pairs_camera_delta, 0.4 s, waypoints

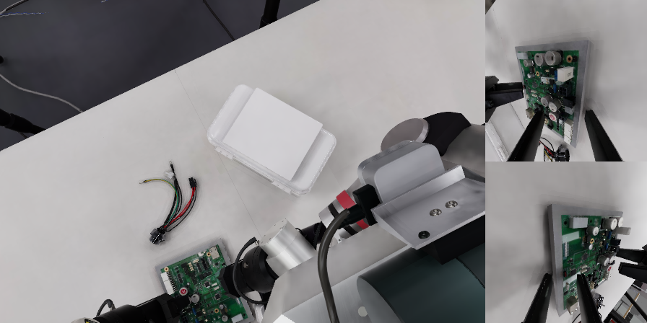R -20 256 871, -47 39 79, -79 22 -58, 34. L -152 308 850, 50 -2 87, -77 45 45, 58. Camera 933, 0 -19 -98

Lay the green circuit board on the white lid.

R: position x=-17 y=+6 z=-5 rotation rx=+0.0 ry=-0.1 rz=+0.1 grip=+1 | L: position x=+16 y=-9 z=-1 rotation rx=+0.1 ry=-0.1 rz=+0.1 grip=+1
